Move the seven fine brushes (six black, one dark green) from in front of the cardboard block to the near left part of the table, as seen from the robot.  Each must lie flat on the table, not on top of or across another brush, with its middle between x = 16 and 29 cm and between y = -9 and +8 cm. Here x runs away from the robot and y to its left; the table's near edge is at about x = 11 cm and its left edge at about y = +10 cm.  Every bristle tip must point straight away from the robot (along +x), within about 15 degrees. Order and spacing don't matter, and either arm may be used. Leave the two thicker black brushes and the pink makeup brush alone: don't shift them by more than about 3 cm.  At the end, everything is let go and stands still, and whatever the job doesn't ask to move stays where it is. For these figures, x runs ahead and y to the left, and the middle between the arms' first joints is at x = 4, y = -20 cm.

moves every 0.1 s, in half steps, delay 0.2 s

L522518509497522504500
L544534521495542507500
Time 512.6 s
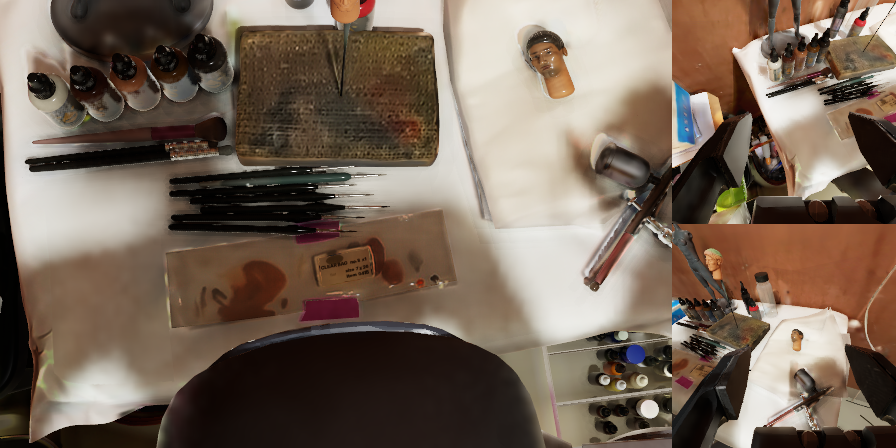C580 R569629281451527583587508548080e564635214 L432632262522559578597496475080e441629200

L566552530493566512500
L577562534492578515500e474478510
L585570537493586517500e462472527
L593572540493590512500
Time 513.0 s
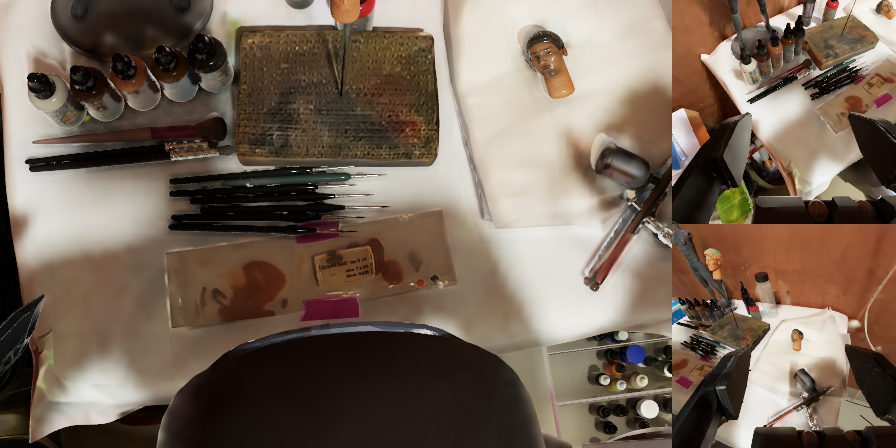C580 R569629281451527583587508548080e564635214 L441640267542564564584500446080e439628203

L594572539492590511500
L588574535491588513500
L577572525489578514500
L570568520489572514500e488492599
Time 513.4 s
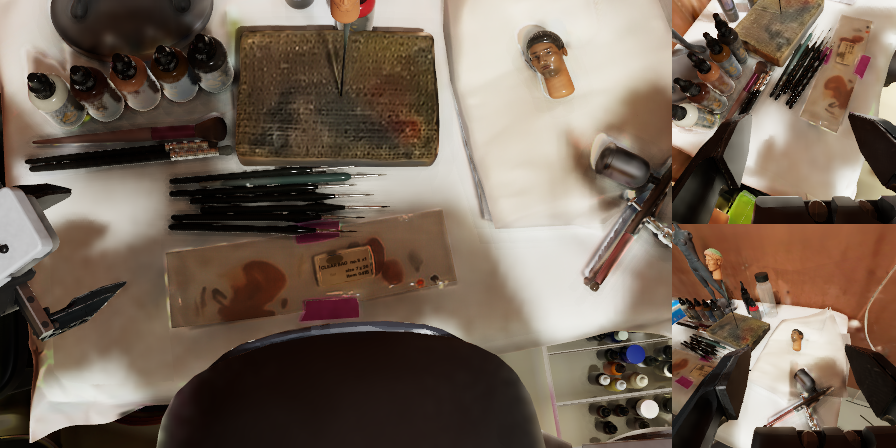C580 R569629281451527583587508548080e564635214 L457651275563570532543503410080e432625214

L552556510490556512500e495492580
L538544506491542509500
L521524501495522504500
L510508502499512503500
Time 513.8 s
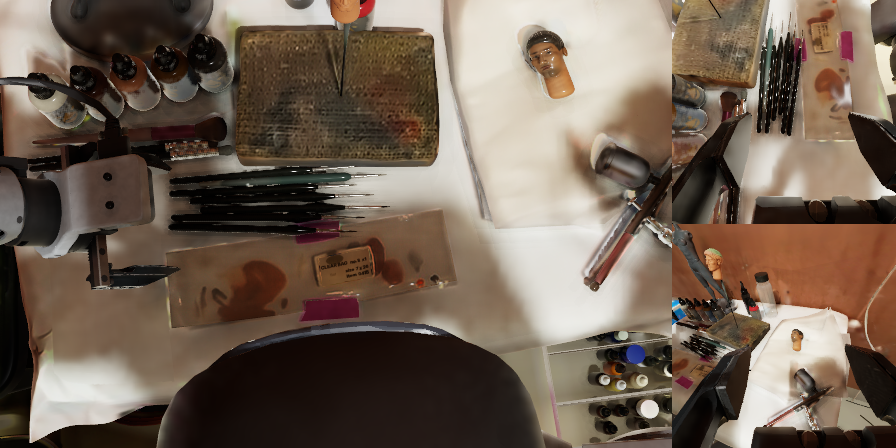C580 R569629281451527583587508548080e564635214 L467661279565576505508499400080e430624228

L501496502
L502492508
L501490511506502499500
L501490511506500499500
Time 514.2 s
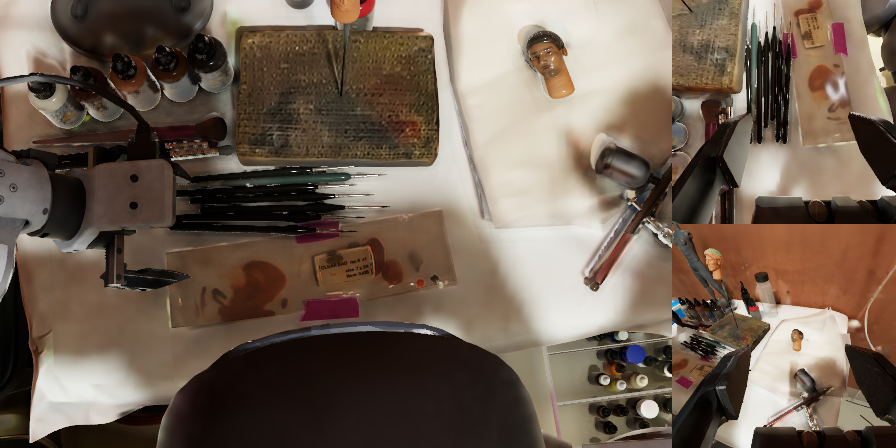C580 R569629281451527583587508548080e564635214 L468663278565576499504496400080e431625231

L502492508
L501492506
L500494504
hold
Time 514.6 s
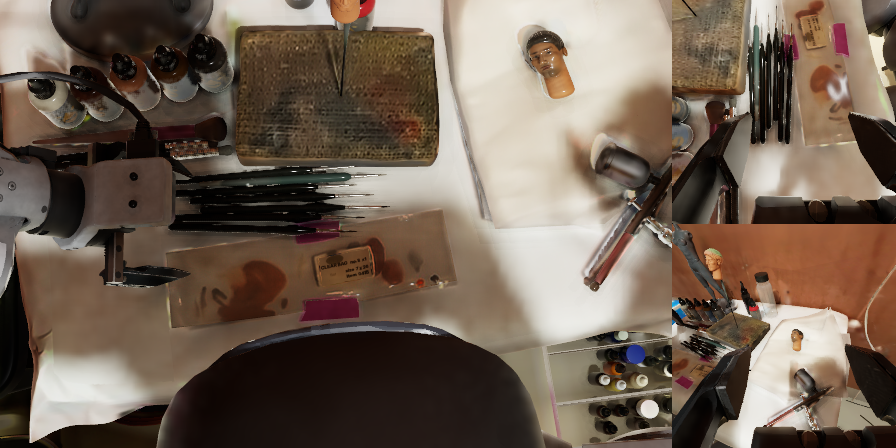C580 R569629281451527583587508548080e564635214 L468662278565576500503498400080e431625231

hold
hold
hold
L492516506500502500460
L486530513500504500460
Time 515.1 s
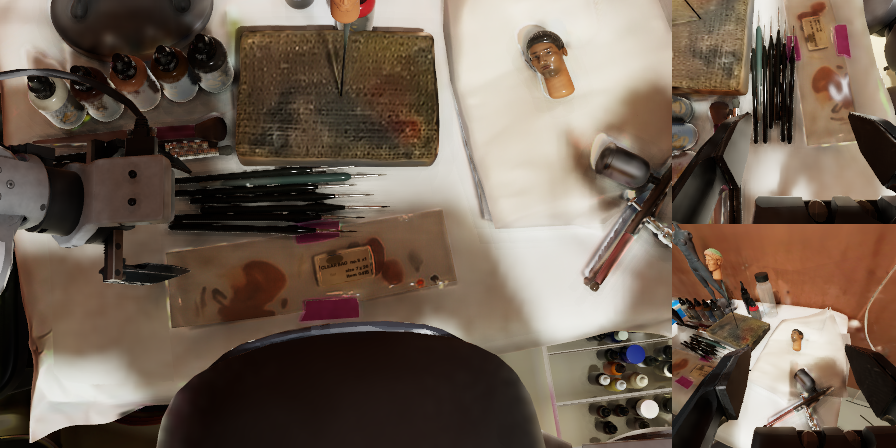C580 R569629281451527583587508548080e564635214 L468662279565576501503498400080e431625232

L484546512501504502460
L486554507499504503477
L490548503498504501489e504502513
L494540501e501496515
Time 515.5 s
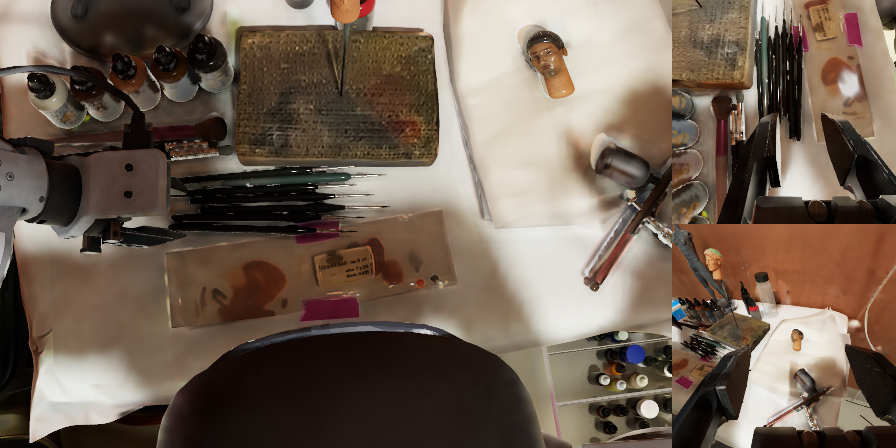C580 R569629281451527583587508548080e564635214 L466668281565576501502499400026e432627234

L498532496
L502528495
L503524496
L501522497
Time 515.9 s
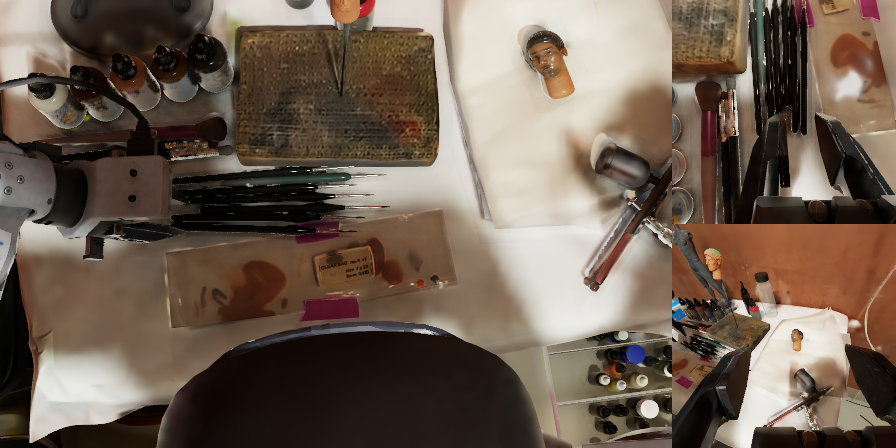C580 R569629281451527583587508548080e564635214 L465674282564576500501499400024e433627235

L500520496
L500518496
L501512497
L500508496
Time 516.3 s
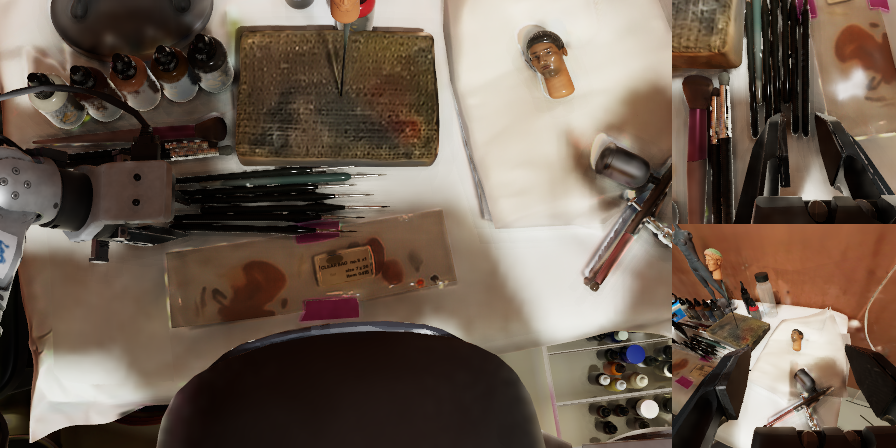C580 R569629281451527583587508548080e564635214 L465677282565576500501499400024e434628236

L503504496
L503502496
L503502496
L503502496
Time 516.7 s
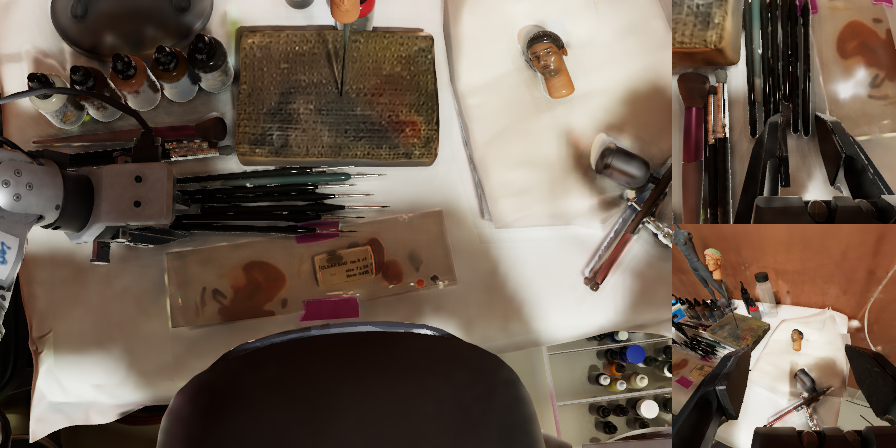C580 R569629281451527583587508548080e564635214 L465677282565576500501499400024e434629236

L501502497
hold
hold
L500502500
L500504500
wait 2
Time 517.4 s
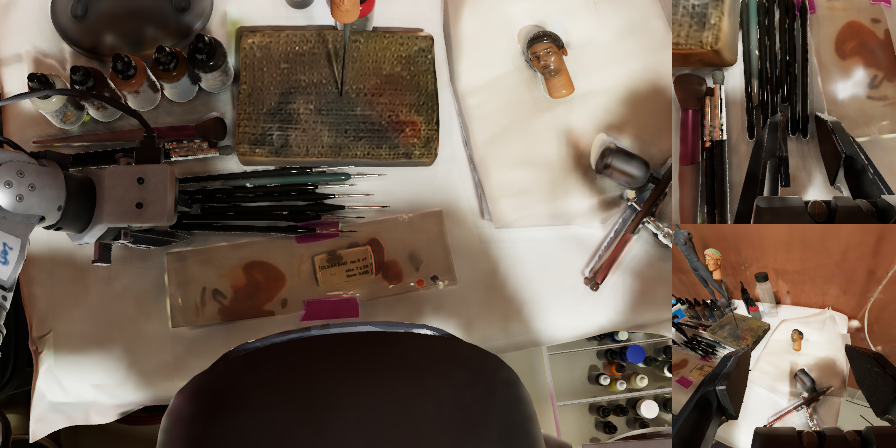C580 R569629281451527583587508548080e564635214 L466678281565576499500499400024e434629236

hold
hold
hold
L499502498498500501477
L499502498498500501477
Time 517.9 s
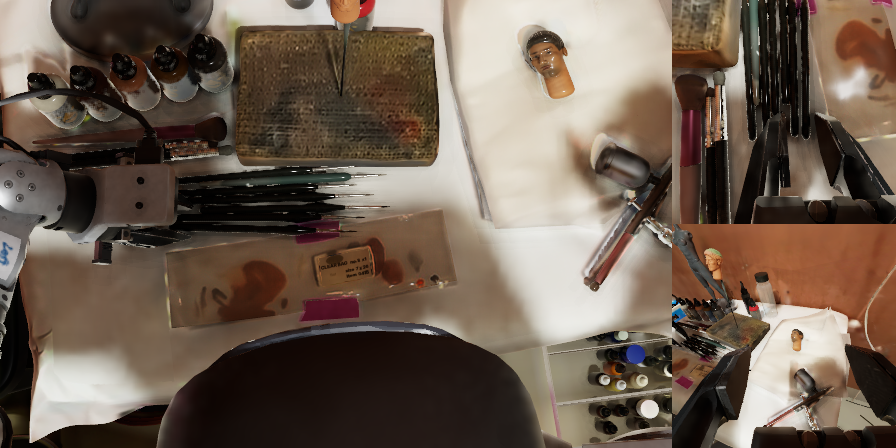C580 R569629281451527583587508548080e564635214 L466678281565576500500499400023e435629236

L499502498500500500491
L499502498500500500492
L499502498500500500492
L499502498500500500492
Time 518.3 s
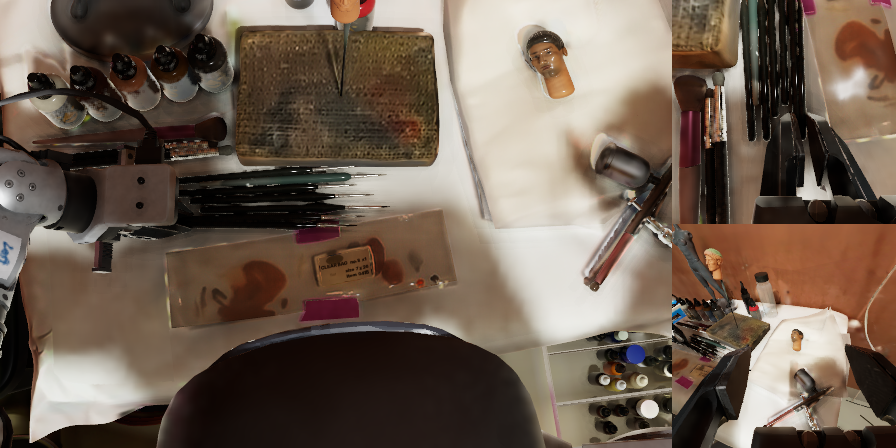C580 R569629281451527583587508548080e564635214 L466678281565576499500499400009e435629236

L499488498
L499472498
L495450498
L495430503
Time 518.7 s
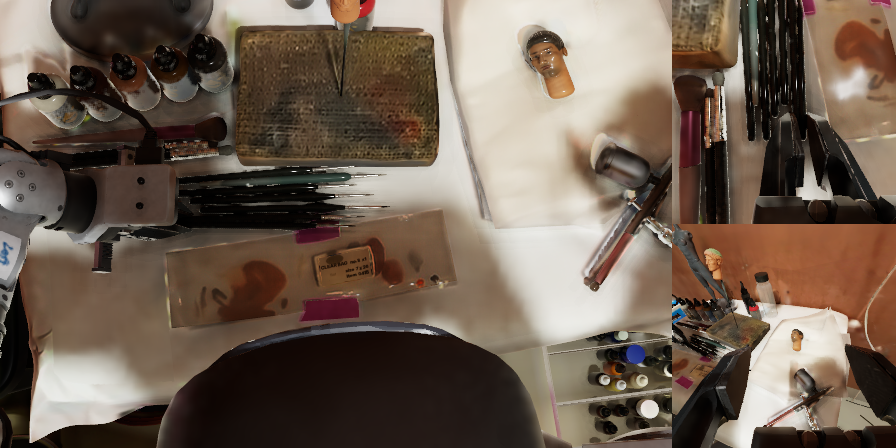C580 R569629281451527583587508548080e564635214 L465677281564577499500498400010e434628235

L489440487501490497492
L482456471501480497492
L473468458503462496492
L469468459506448495492e474434410
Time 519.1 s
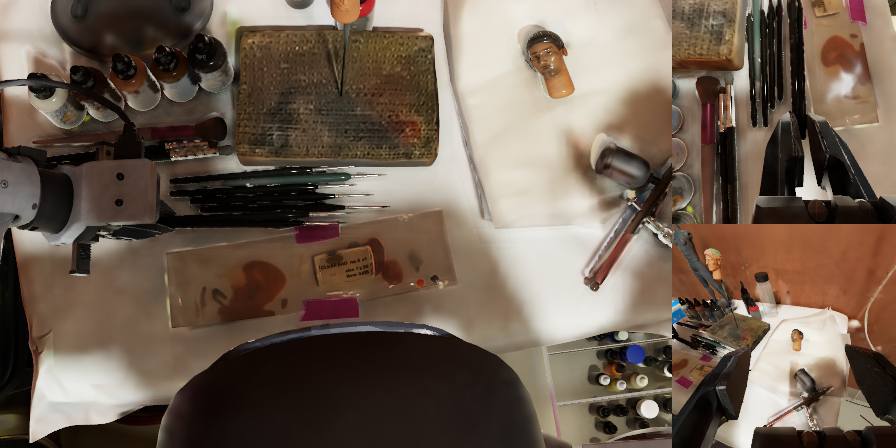C580 R569629281451527583587508548080e564635214 L462670277563578501506496400010e430622229

L466472458509428496492e483424397
L466474463512416497492
L462478467513402498492
L452478474515396504492
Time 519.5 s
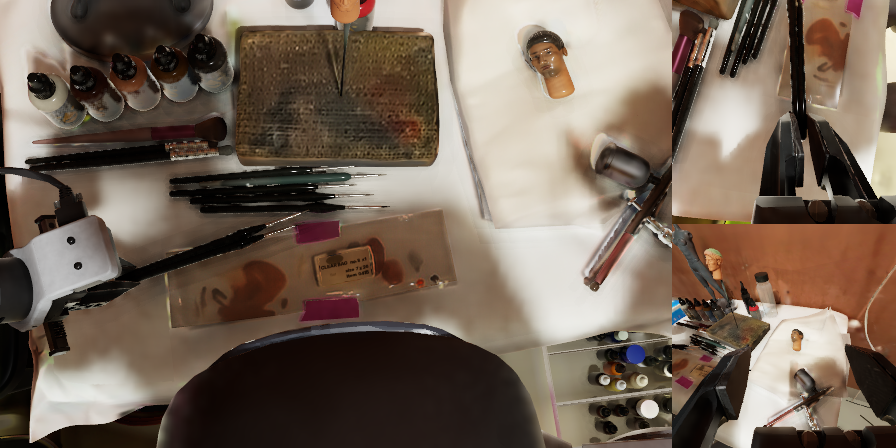C580 R569629281451527583587508548080e564635214 L454670264557579524547493412010e428613211

L448488472513392505492
L448498465509394505492
L457510461504402503492
L464518458501410502492e585528441
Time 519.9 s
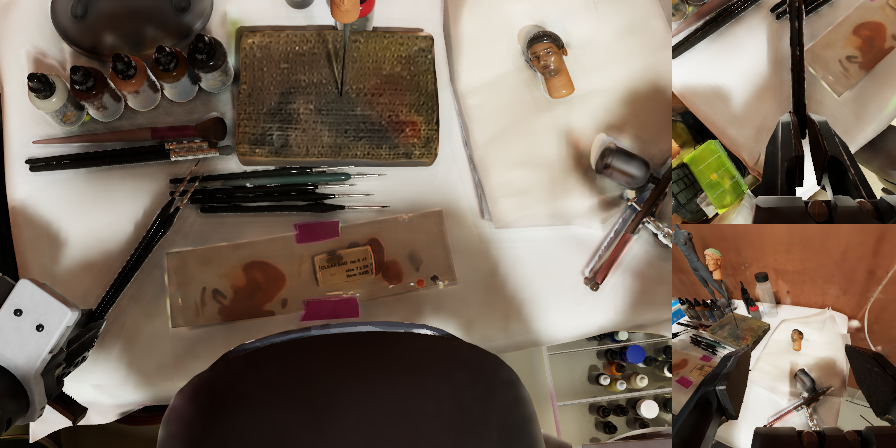C580 R569629281451527583587508548080e564635214 L445669257526577558592499461009e438610192

L475526463500430500492e572532461
L486532467496448497492
L496530482497474499492
L502530486497490499492
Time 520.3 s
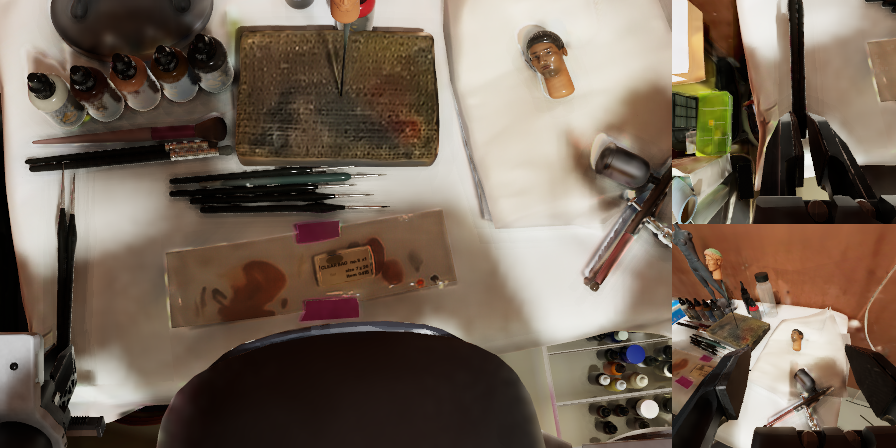C580 R569629281451527583587508548080e564635214 L439673251495576565600500508009e450615183

L505522491
L504514494
L506506495
L506502495
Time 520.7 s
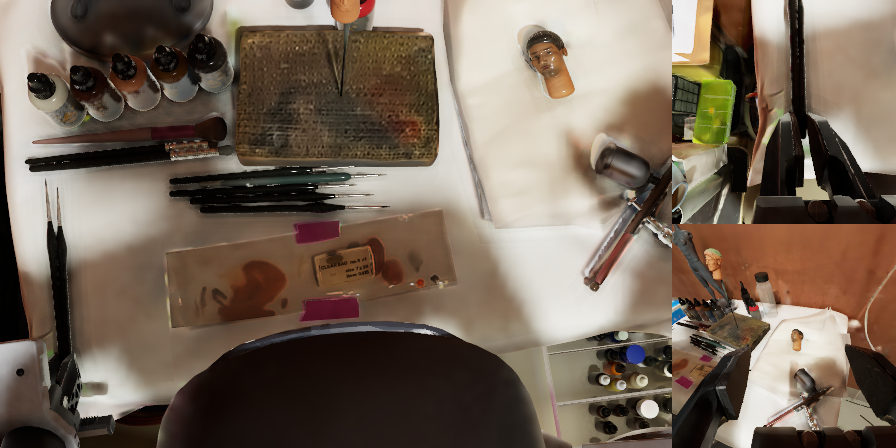C580 R569629281451527583587508548080e564635214 L439677250491577563599500513010e452617183

L506502495499500498514
L506502495499500498509
L506500495499500498505
L506500495
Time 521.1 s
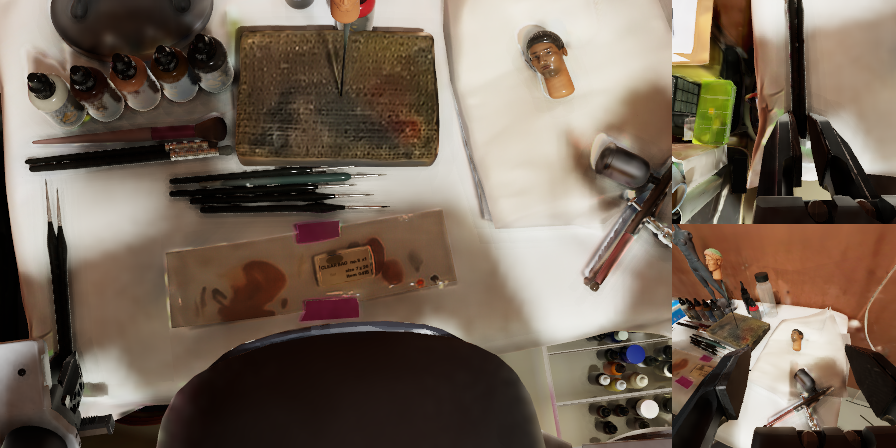C580 R569629281451527583587508548080e564635214 L439678250491577564599500514019e452618183

L506500495
L505500497
hold
hold
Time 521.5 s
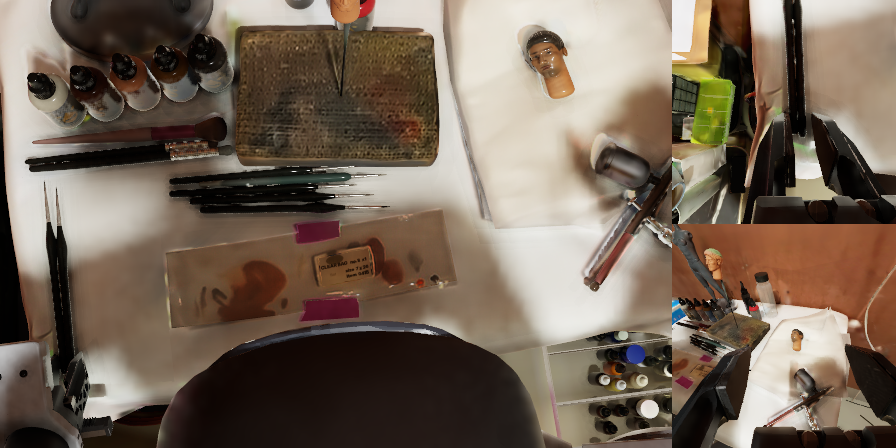C580 R569629281451527583587508548080e564635214 L439678250492577564599499513018e453618183

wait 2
L500484500
L499468498
L510460520500524500495
L524460544502546499495
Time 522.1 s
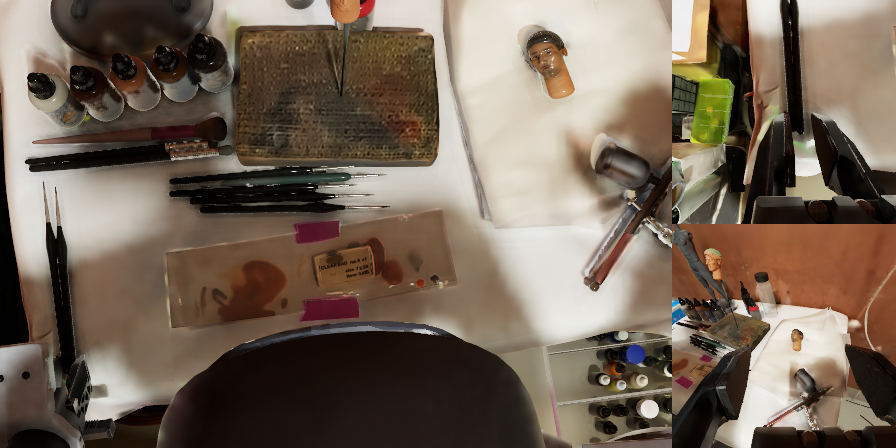C580 R569629281451527583587508548080e564635214 L440676249492577563599500513018e451616183

L534468561502568499500
L542474568501576497500
L542482573499584498500
L542488573498588501500
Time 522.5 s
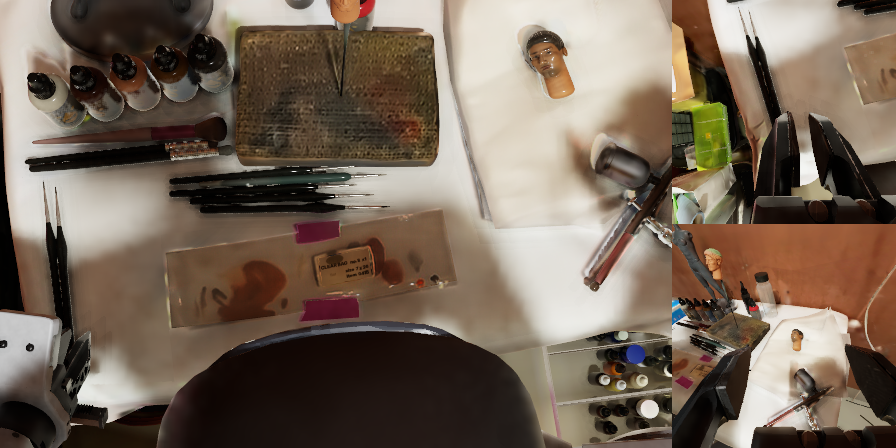C580 R569629281451527583587508548080e564635214 L446669259516577562597500475013e441614190

L542496573498590501500
L542500573498592501500
L539512566496588500500
L534520557494586501500
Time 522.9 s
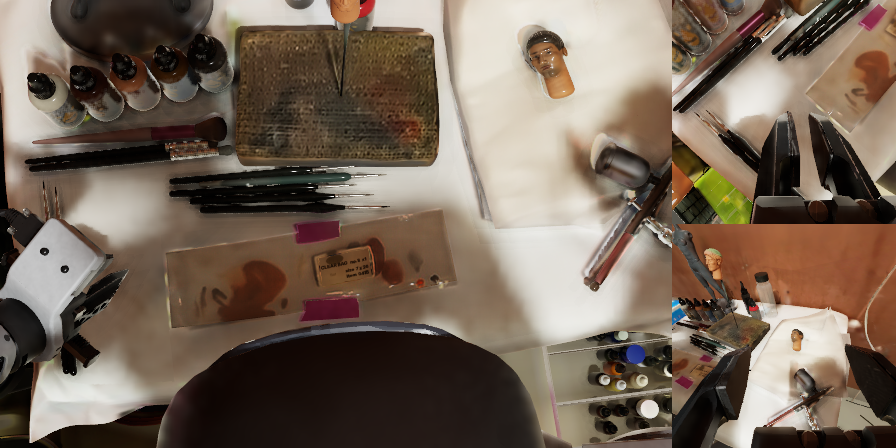C580 R569629281451527583587508548080e564635214 L455666274548576545567501426013e429615210

L528530544493576503500
L521534539494570505500
L509536531496552506500
L501534529498540505500
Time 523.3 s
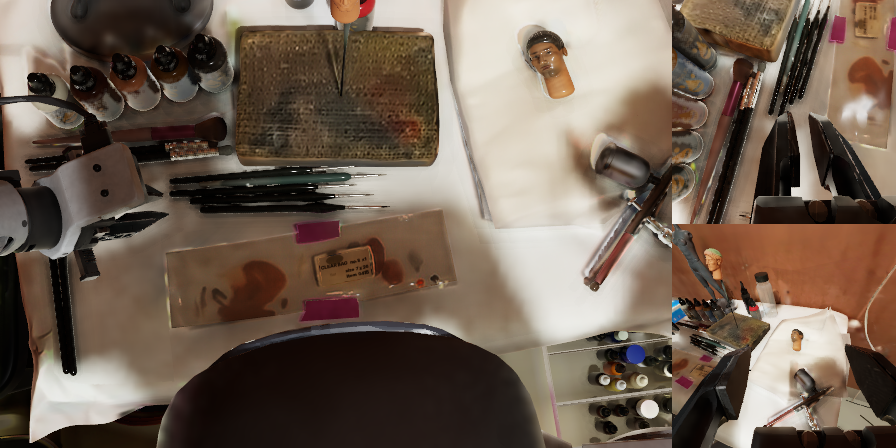C580 R569629281451527583587508548080e564635214 L463669285565575515523499403013e430622230

L493518517501520506500
L490502516503508505500
L489490514
L493486517
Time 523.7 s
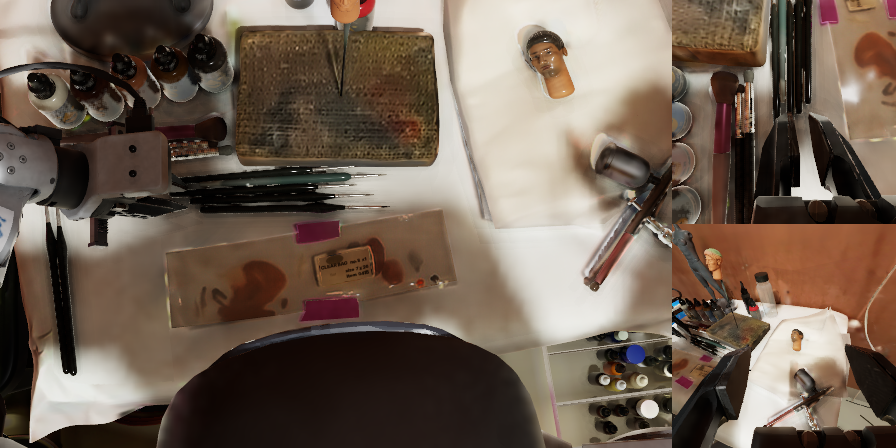C580 R569629281451527583587508548080e564635214 L465675286564576501506497400013e434626240

L496484520506498499500
L497482521508498498500
L495486518506498499500
L497490512
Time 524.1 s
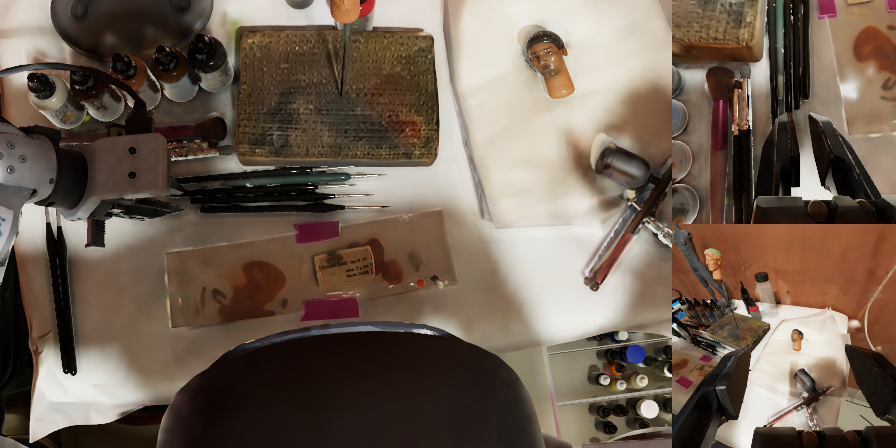C580 R569629281451527583587508548080e564635214 L464675287564577501505497400013e434626240

L499492507
L499496503
hold
hold
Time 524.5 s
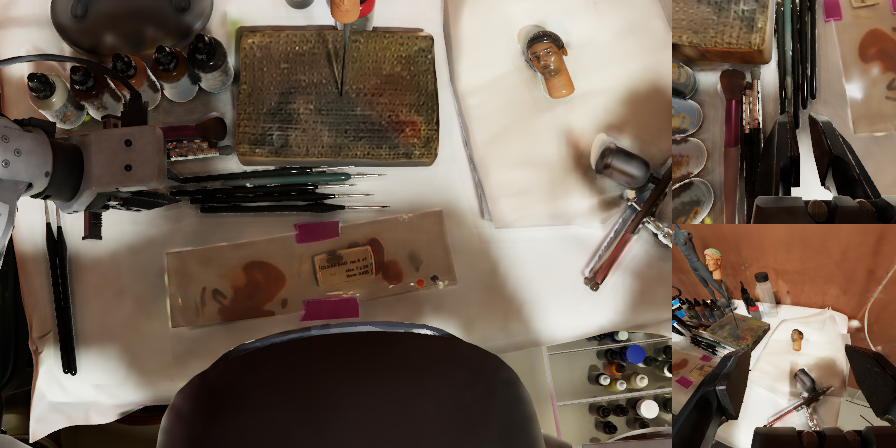C580 R569629281451527583587508548080e564635214 L464674288564577503506499400013e434626241

hold
L500508500
L499516498
L499522498
L501524497
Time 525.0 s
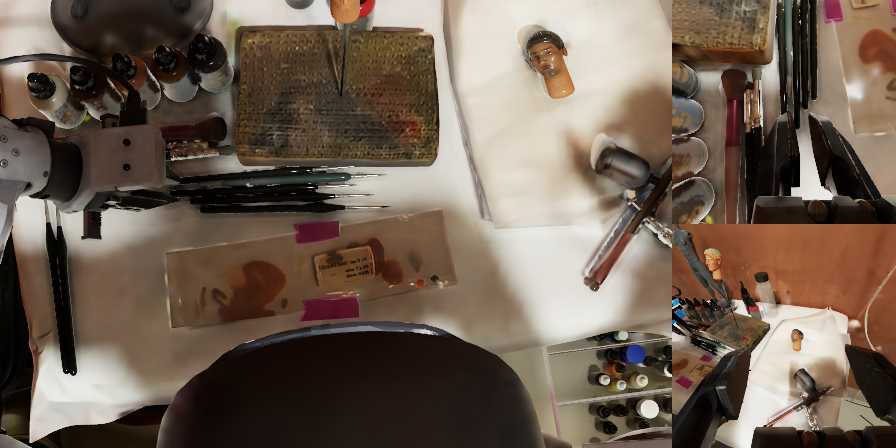C580 R569629281451527583587508548080e564635214 L463674288565576503507499400013e434626241

L500522496
L500518496
L500514496
L500512496
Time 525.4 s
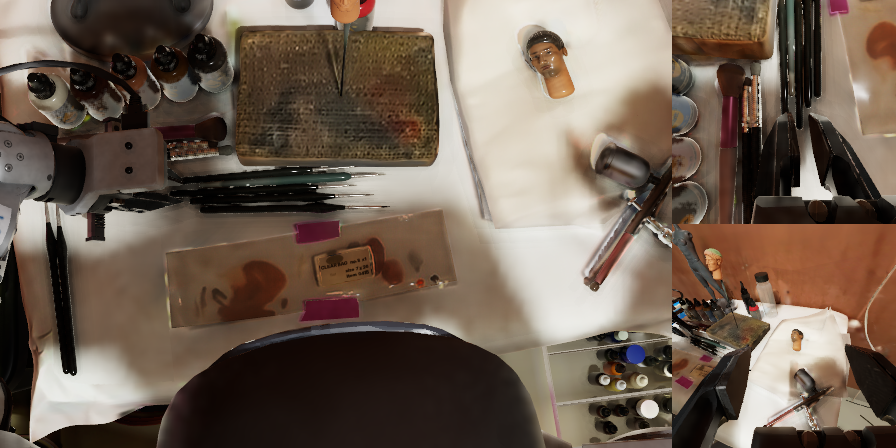C580 R569629281451527583587508548080e564635214 L464677288565576504506500400013e435627241

L500512496
L502512495
L502512495
L500512496
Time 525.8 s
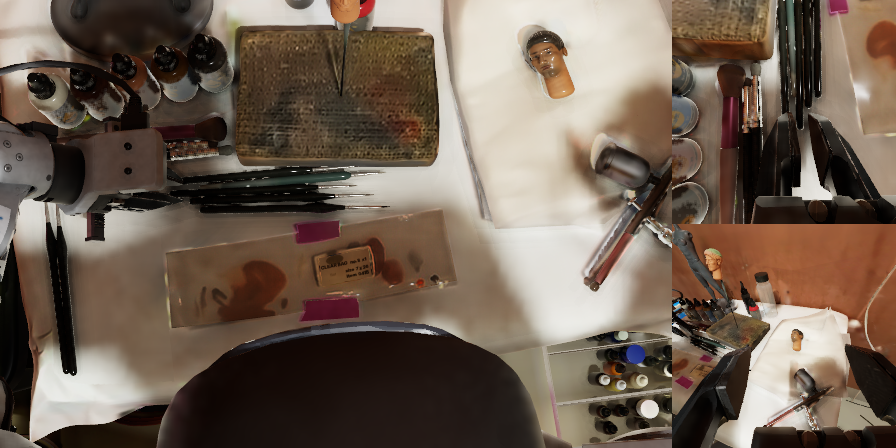C580 R569629281451527583587508548080e564635214 L464677288565576504506500400013e435627241

L502512495
L502512495
L502502495
L502494495
L501494493
L501498493
L502502495
L502504495
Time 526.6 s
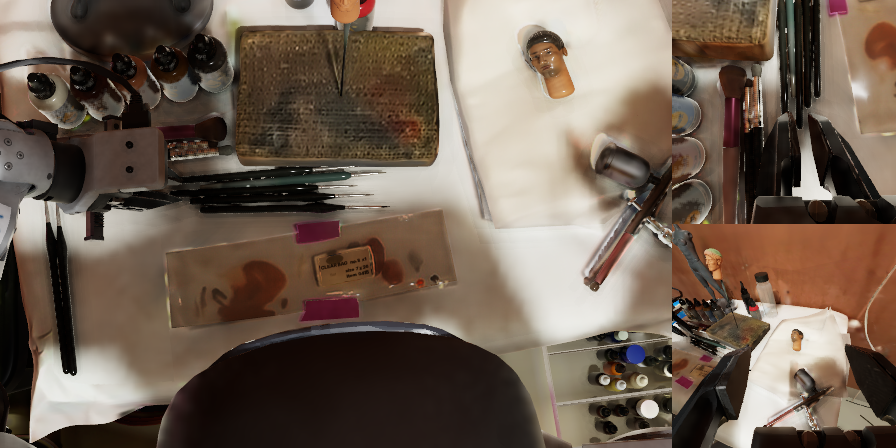C580 R569629281451527583587508548080e564635214 L464676288564577504506500400013e435626241

L499504494
L500504496
hold
hold
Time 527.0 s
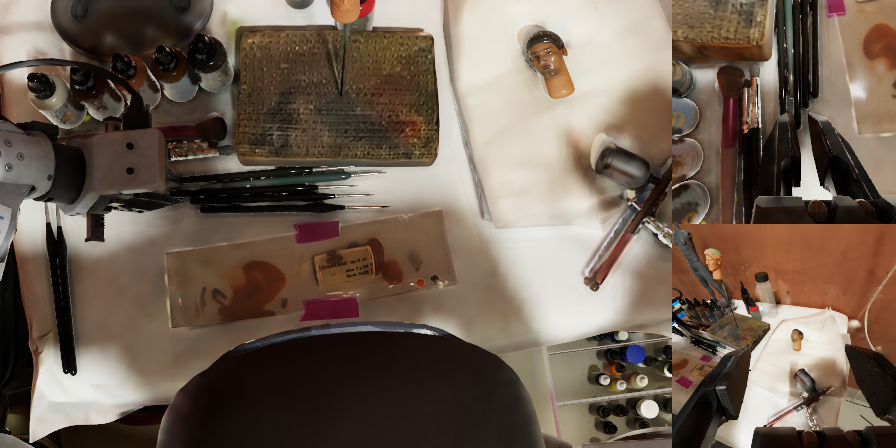C580 R569629281451527583587508548080e564635214 L464676288564577503506499400013e435627241

hold
L501506497
L501512497
L501514497
L499514498
L499512498
L499508498
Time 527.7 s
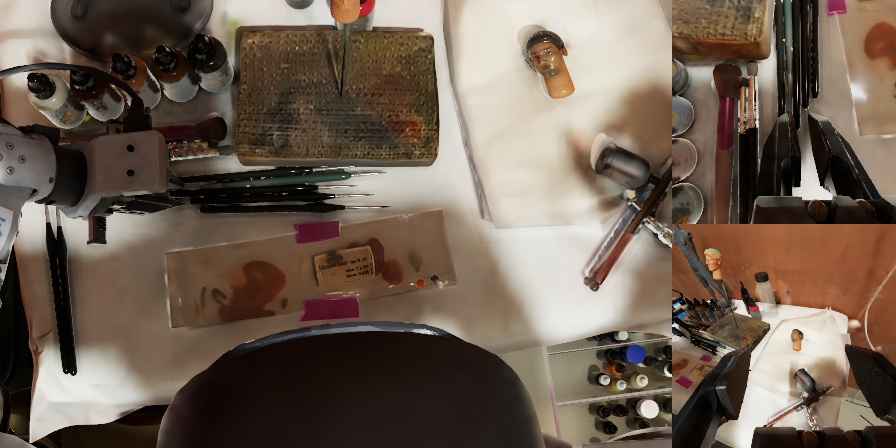C580 R569629281451527583587508548080e564635214 L464677288565576504507499400013e435627241

L499506498
L499504498
L499504498
L500504500
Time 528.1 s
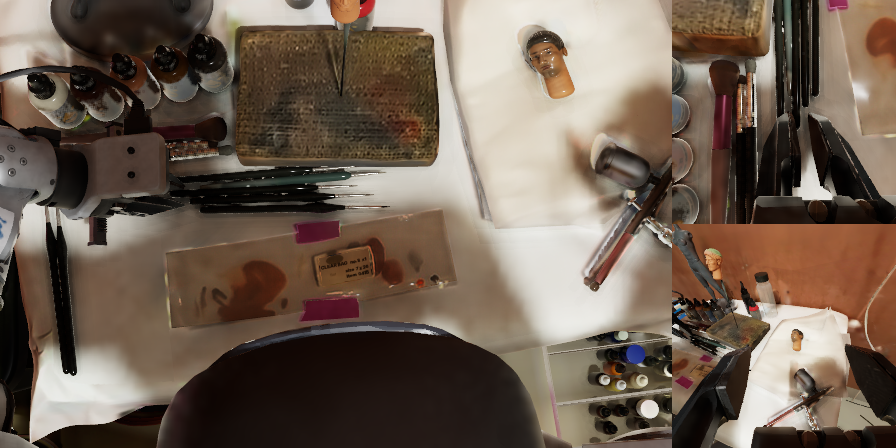C580 R569629281451527583587508548080e564635214 L464678287565576503506499400013e435627241

hold
hold
hold
hold
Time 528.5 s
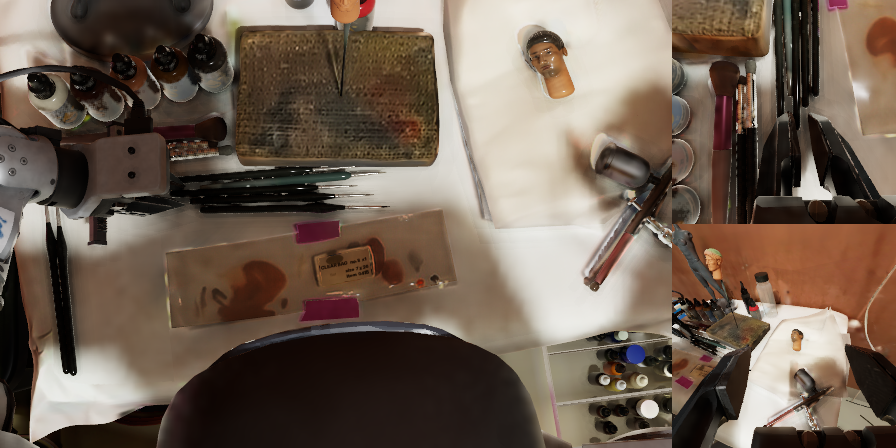C580 R569629281451527583587508548080e564635214 L464678288565576503506499400013e435627241

L501502497498500501488
L501502497498500501488
hold
hold
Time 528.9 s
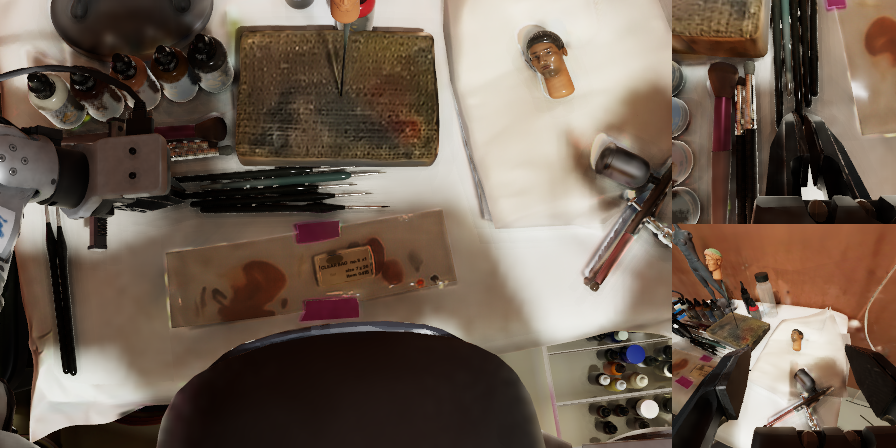C580 R569629281451527583587508548080e564635214 L464678287565576503505499400005e435627241

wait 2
L499488498
L499472498
L496450497
L496432502
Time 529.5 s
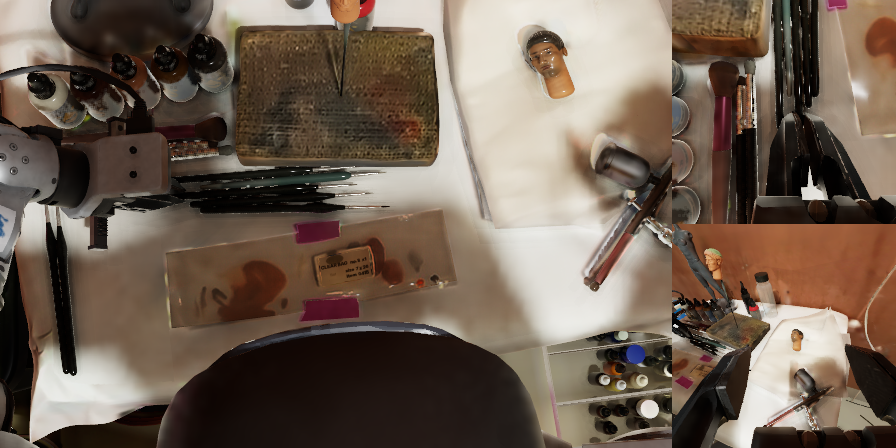C580 R569629281451527583587508548080e564635214 L463677287563578502506498400005e434626240

L490442485502490495497
L488456466502480495497
L483468451504462494497
L483468451506448495497
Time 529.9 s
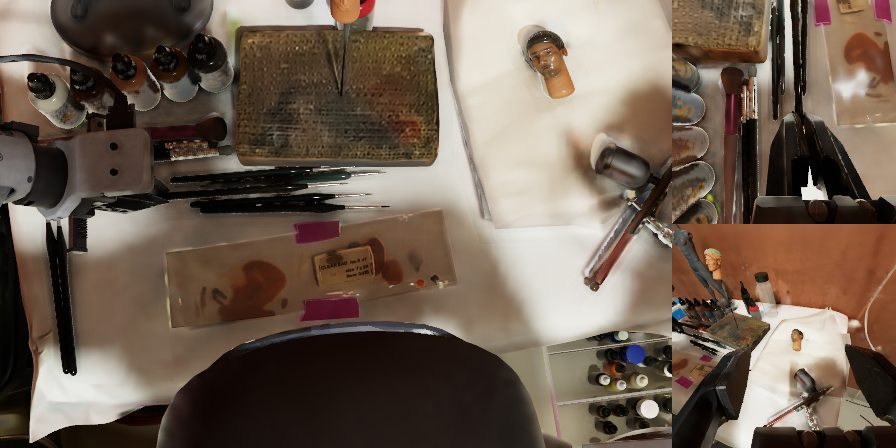C580 R569629281451527583587508548080e564635214 L460670283562578504511496401005e430621233

L481472447507430497497
L480472450510418497497
L475476454513406498497
L469476464516398501497
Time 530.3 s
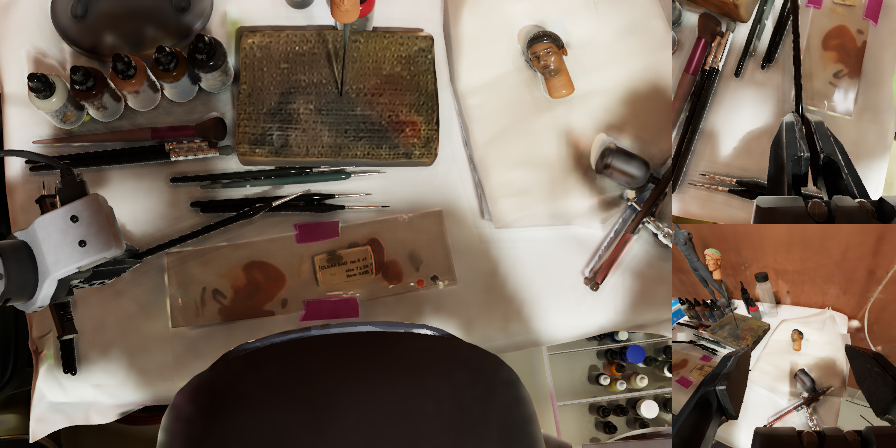C580 R569629281451527583587508548080e564635214 L455670267555579526550493413005e428612214

L463484465515394504497
L461496457509396505497
L466508452504406505497
L473518449501414502497
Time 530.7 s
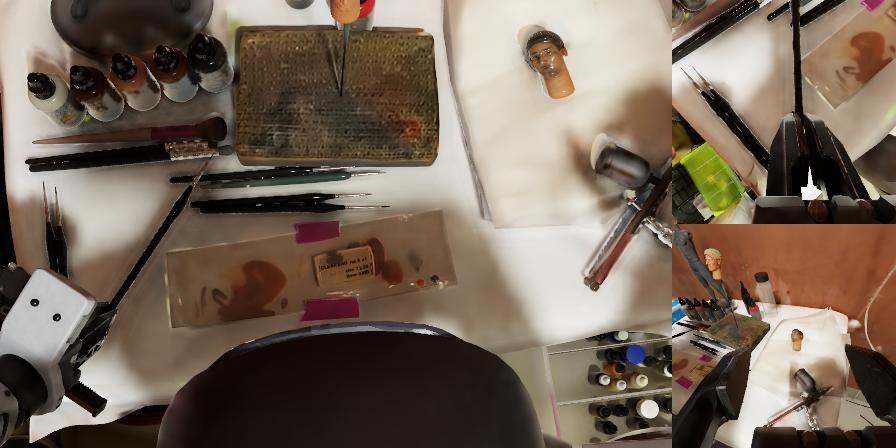C580 R569629281451527583587508548080e564635214 L449669258525577559593499462005e435608194

L484528454497432499497
L493534459496448497497
L502534472496472497497
L503530483497488499497
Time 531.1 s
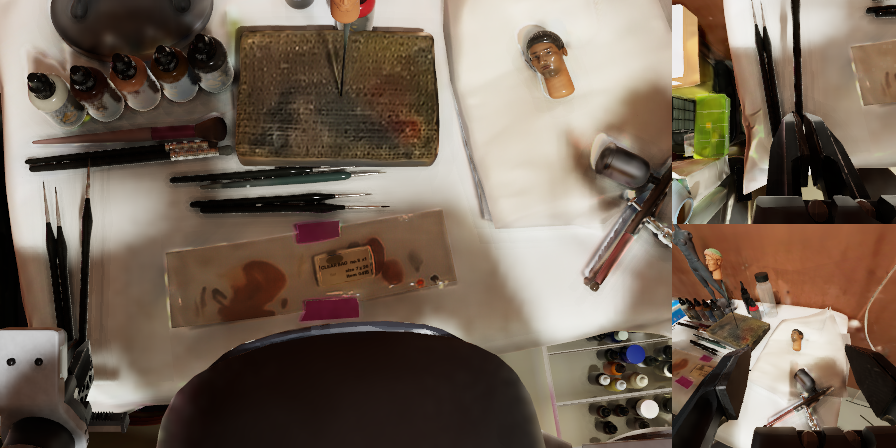C580 R569629281451527583587508548080e564635214 L444673252495576565600500508005e447612184

L505522491e495504504
L506518490e495498503
L506510490
L506506490
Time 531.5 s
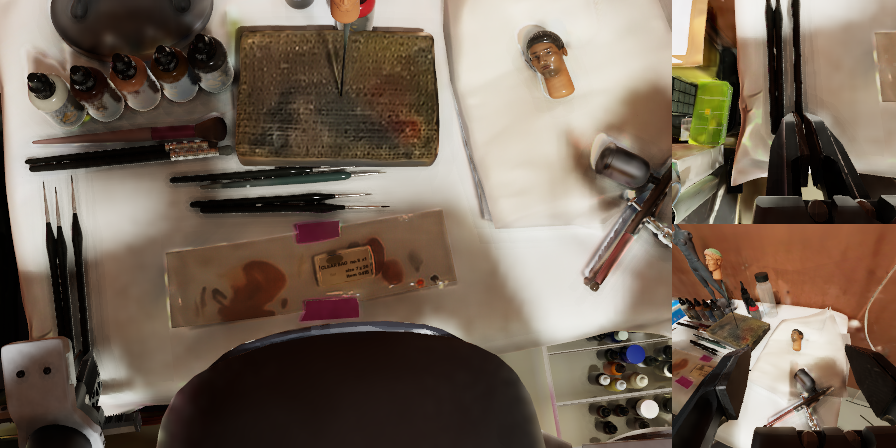C580 R569629281451527583587508548080e564635214 L444677251491576564599501513005e449615183

L507502492498502496514
L507502492498502496509
L507502492498502496505
L505502493
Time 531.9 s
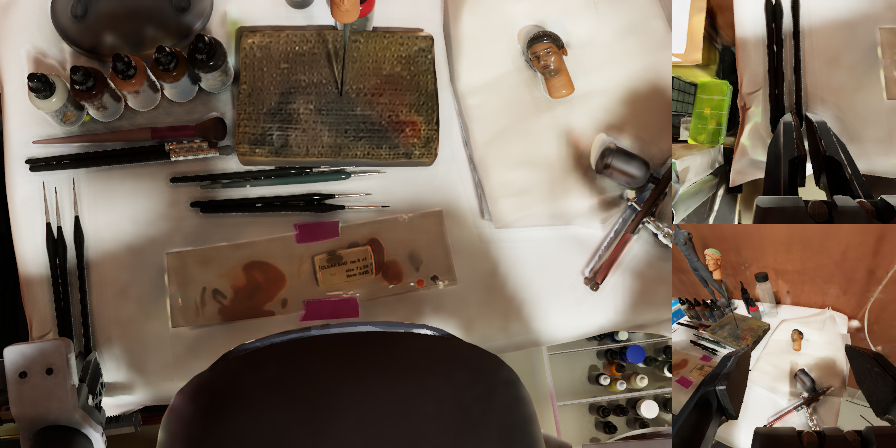C580 R569629281451527583587508548080e564635214 L444678250491576564599500513014e448615183

L505502493
L504502494
L503500496
hold
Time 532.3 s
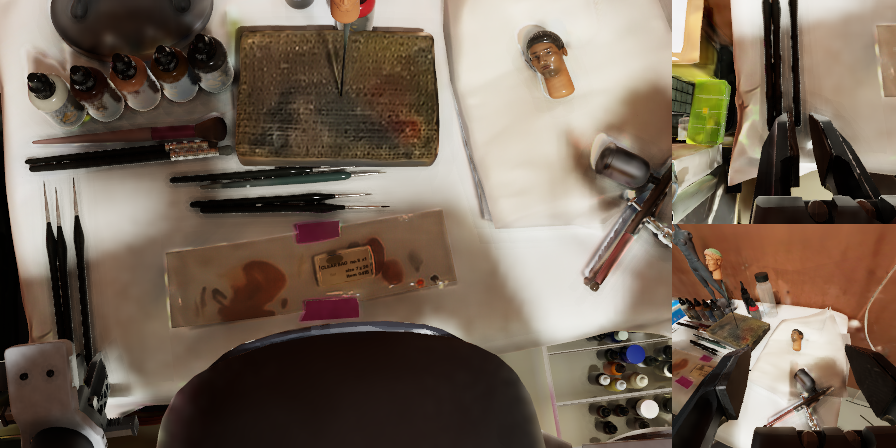C580 R569629281451527583587508548080e564635214 L444678250492577564599500513014e448614183

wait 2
L502484499
L500468500
L519460520500522500510
L536460542501544502510
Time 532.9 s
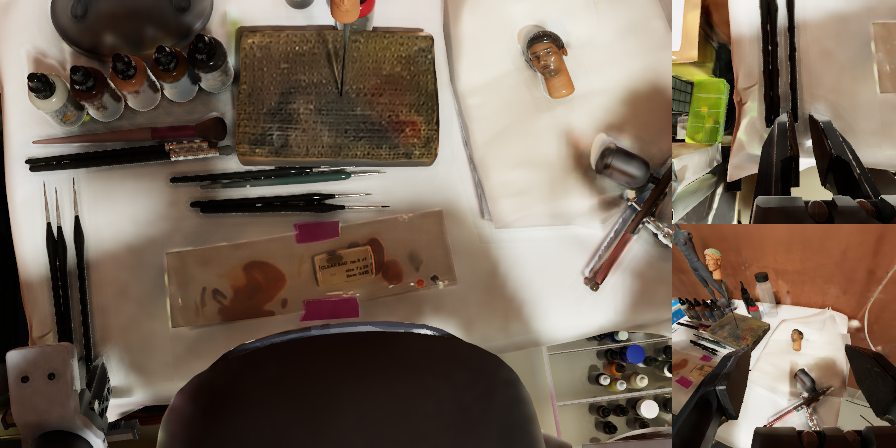C580 R569629281451527583587508548080e564635214 L445676249493578563599499512014e446613184

L556468560503568501506
L565472566502576499500
L571480568500586500500
L577486567497590499500
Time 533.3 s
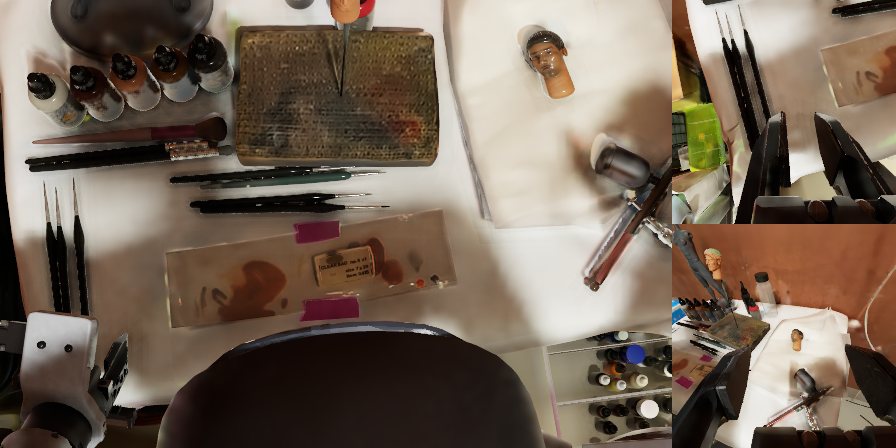C580 R569629281451527583587508548080e564635214 L453669258516577562597500475023e438611193

L576498565496592500500
L574508562494592501500
L568518554492590502500
L562528545491586504500
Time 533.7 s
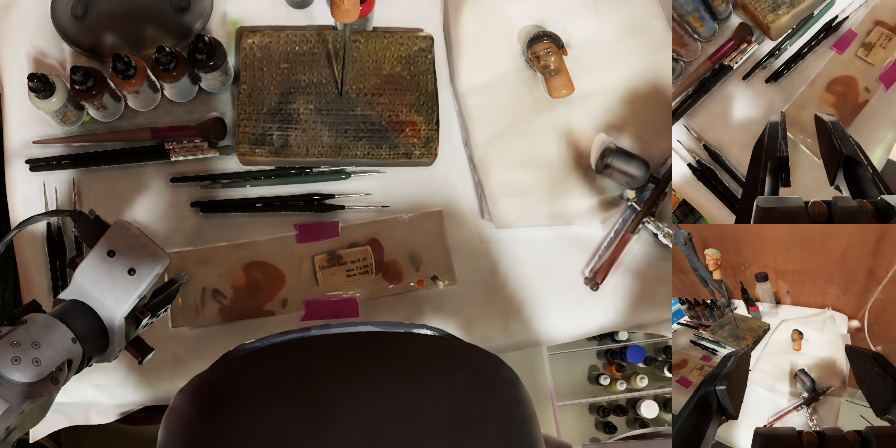C580 R569629281451527583587508548080e564635214 L469665274549574545566502425023e428615214

L552536539492576506500
L542534542496570506500
L526536536499554507500
L515534535501540506500
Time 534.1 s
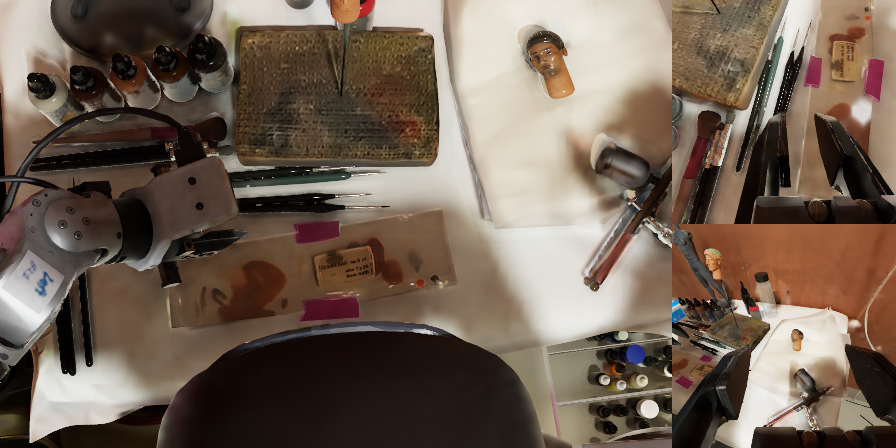C580 R569629281451527583587508548080e564635214 L481669282565575513522498402023e431622234

L503520525503522505500
L495504522506508504500
L494492521508502503500
L500486522509500500500
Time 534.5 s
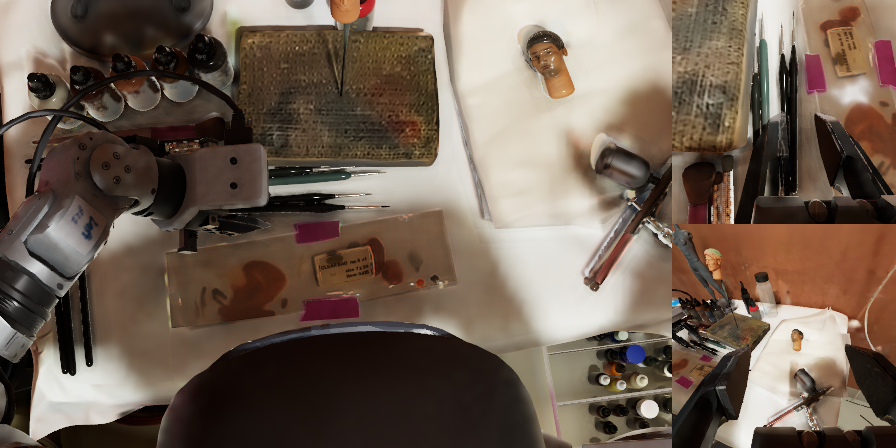C580 R569629281451527583587508548080e564635214 L484675283564576499504495400023e435626243

L497486521507498501500
L500484522506498499500
L500486518506498499500
L498492514
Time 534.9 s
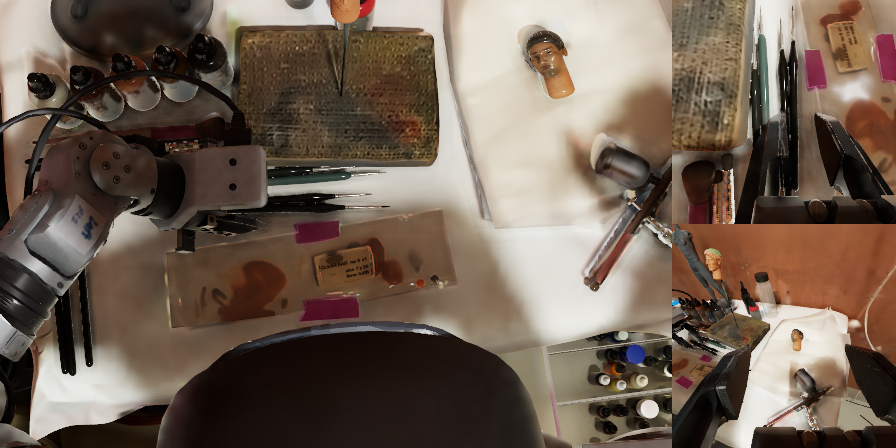C580 R569629281451527583587508548080e564635214 L484675284564577500503497400023e435626243

L499496507
L500496504
hold
hold
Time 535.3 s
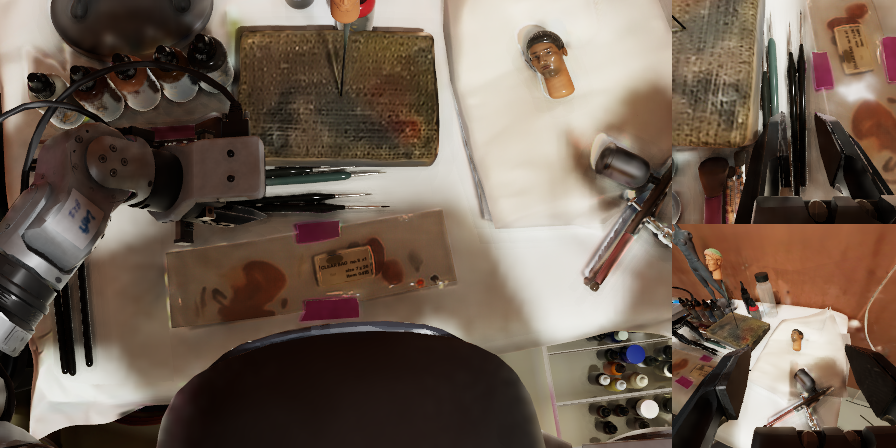C580 R569629281451527583587508548080e564635214 L483674286564577501504498400023e436626243

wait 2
L502508499
L504516498
L502522499
L499526494
L498524492
